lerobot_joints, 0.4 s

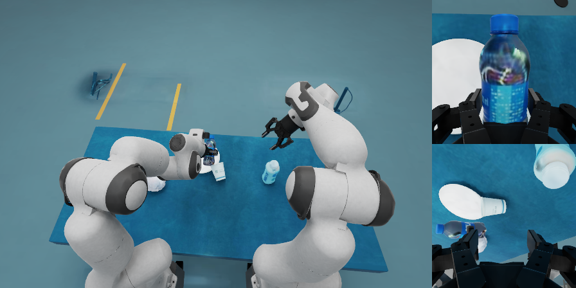R joints -16 8 3 -112 32 98 -12, 520 -243 284, -16 59 -79, -86 -48 -18, 59. L joints 28 15 -50 -143 -14 183 -38, 540 30 151, 40 -33 -85, -24 -94 25, 52. Camera -84 -15 1134, 57 1 -82, 1 -100 -1
{"right_j1.pos": -16.0, "right_j2.pos": 7.7, "right_j3.pos": 2.7, "right_j4.pos": -112.4, "right_j5.pos": 32.4, "right_j6.pos": 98.3, "right_j7.pos": -11.9, "right_grip.pos": 70, "left_j1.pos": 27.6, "left_j2.pos": 15.2, "left_j3.pos": -49.6, "left_j4.pos": -143.0, "left_j5.pos": -14.3, "left_j6.pos": 182.6, "left_j7.pos": -37.8, "left_grip.pos": 61}

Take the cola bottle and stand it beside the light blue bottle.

{"right_j1.pos": -14.0, "right_j2.pos": 7.7, "right_j3.pos": 4.8, "right_j4.pos": -111.3, "right_j5.pos": 33.5, "right_j6.pos": 99.1, "right_j7.pos": -14.6, "right_grip.pos": 69, "left_j1.pos": 47.1, "left_j2.pos": 25.3, "left_j3.pos": -67.3, "left_j4.pos": -145.5, "left_j5.pos": -6.2, "left_j6.pos": 188.6, "left_j7.pos": -22.8, "left_grip.pos": 44}
